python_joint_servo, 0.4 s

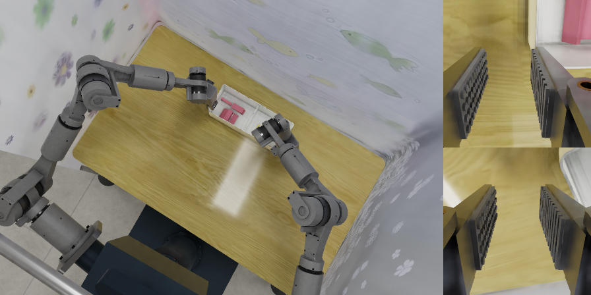R joints 15 90 -28 -56 -59 -73 92, 517 -177 108, 1 -25 -97, 50 84 -21, 28. L joints -37 80 -142 79 36 56 -57, 527 165 106, 1 0 -100, -4 -100 0, 28. Camera 239 -71 1458, 13 8 -99, 48 -88 0
right.servo_j([0.267, 1.576, -0.487, -0.969, -1.029, -1.270, 1.603])
right.gripper.move(0.028)
left.servo_j([-0.652, 1.404, -2.474, 1.375, 0.624, 0.979, -0.987])
left.gripper.move(0.028)

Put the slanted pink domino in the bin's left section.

finish()
